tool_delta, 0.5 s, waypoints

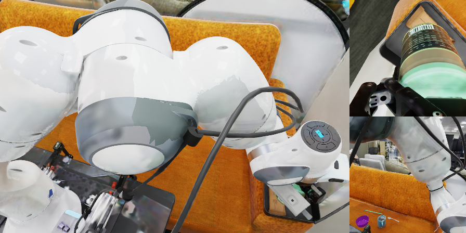R 370 718 290, 27 96 10, -49 5 87, 83. Camera 1065, 0 79 61, 100 0 0

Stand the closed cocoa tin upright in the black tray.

R456449569501494522460
